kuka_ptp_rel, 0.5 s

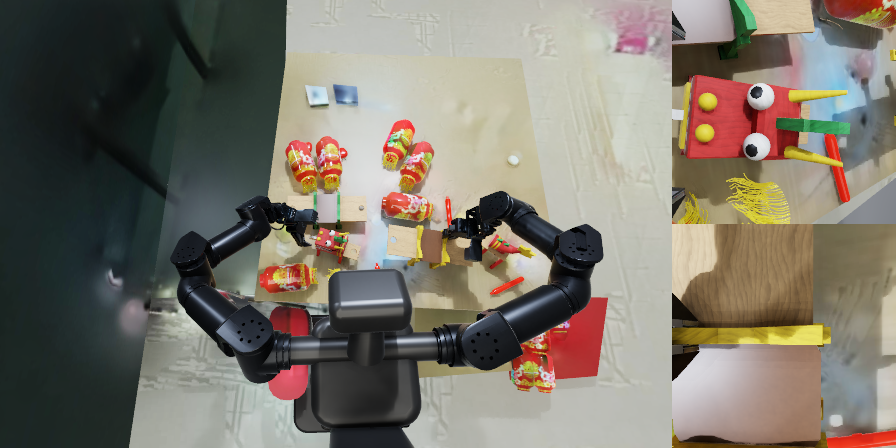R joints -92 -68 126 -85 48 -49 12, 371 -372 154, 5 29 -95, 15 94 30, 12. L joints -58 49 -90 -87 23 5 -54, 404 134 136, -17 -57 -80, -96 27 1, 99. Camera 32 51 1326, 32 0 -95, -3 -100 -1

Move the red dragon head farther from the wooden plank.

R: GRIP(0.0)
L: PTP_REL {A1 1.01, A2 -3.11, A3 -0.50, A4 7.93, A5 -1.55, A6 -8.36, A7 -2.78}
L: GRIP(101.1)
